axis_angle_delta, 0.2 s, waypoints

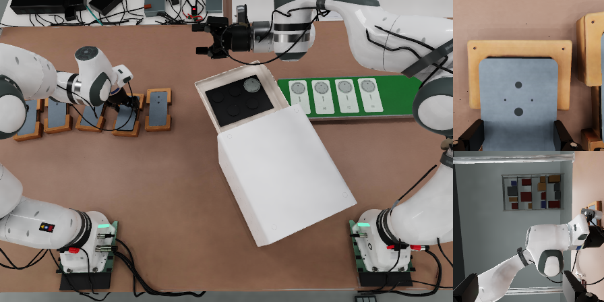R 525 111 399, -1 100 0, -1 0 -100, 89. L 490 440 38, -1 0 -100, -7 -100 1, 73. Camera -76 3 1047, 35 2 -94, -1 -100 -2

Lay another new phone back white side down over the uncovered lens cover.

right position: 0.0 0.0 0.0; rotation: 0.95 0.22 0.22 0.1; gripper: 8.9
left position: -0.2 -0.1 -0.3; rotation: 0.12 0.91 0.40 0.1; gripper: 6.2
